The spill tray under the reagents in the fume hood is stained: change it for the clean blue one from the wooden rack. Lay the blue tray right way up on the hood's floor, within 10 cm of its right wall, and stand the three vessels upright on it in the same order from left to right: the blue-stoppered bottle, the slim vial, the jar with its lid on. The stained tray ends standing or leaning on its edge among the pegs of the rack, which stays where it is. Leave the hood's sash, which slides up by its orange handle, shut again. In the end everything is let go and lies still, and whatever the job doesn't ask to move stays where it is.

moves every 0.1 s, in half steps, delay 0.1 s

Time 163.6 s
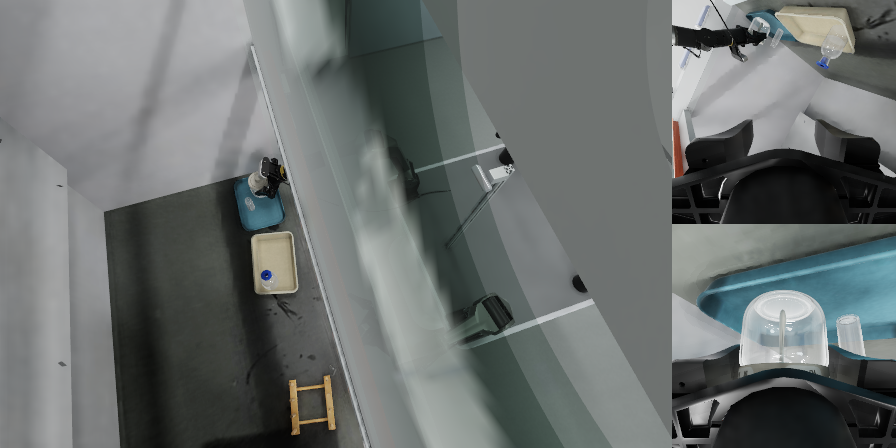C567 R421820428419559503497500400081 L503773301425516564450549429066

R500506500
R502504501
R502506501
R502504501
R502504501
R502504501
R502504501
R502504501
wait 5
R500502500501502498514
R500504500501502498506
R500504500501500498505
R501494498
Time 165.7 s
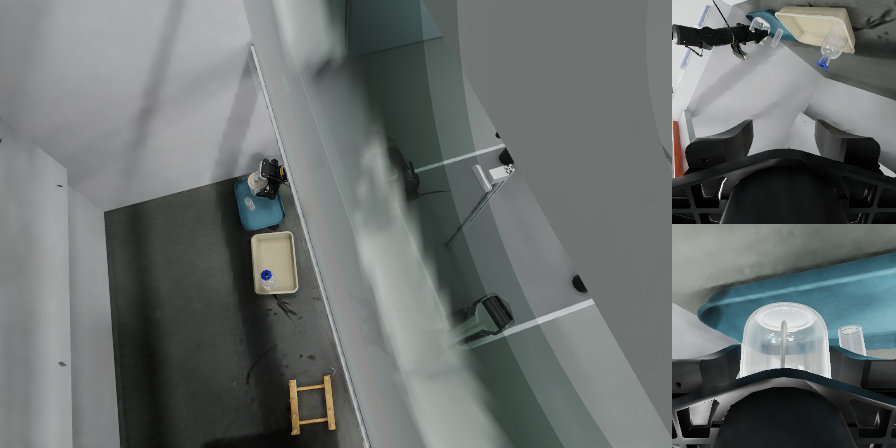C567 R421822429421561504496501400085 L503773301425516564450549429066

R570438499
R587432500
R595432476500494500491
R595438450500486500491
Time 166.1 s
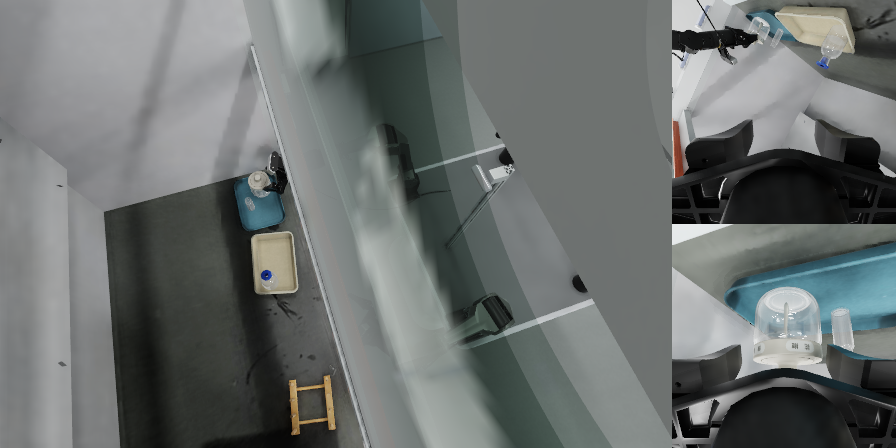C567 R432811429419559504496501400083 L503773301425516564450549429066

R570468406500474500495
R545494376500464500500
R526514357500458500500
R520520350499456502500
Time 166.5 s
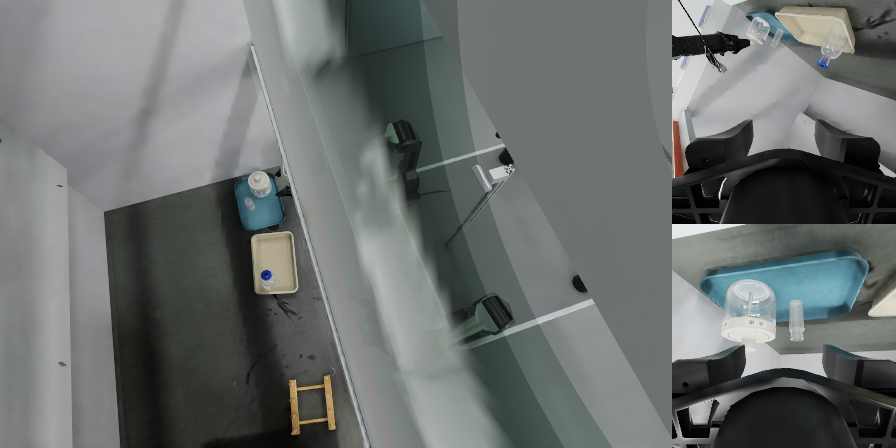C567 R443802414419558492510500401077 L503773301425516564450549429066

R517518347497456503500
R515518346497456503500
R513512346496456505500
R511508345496456507500
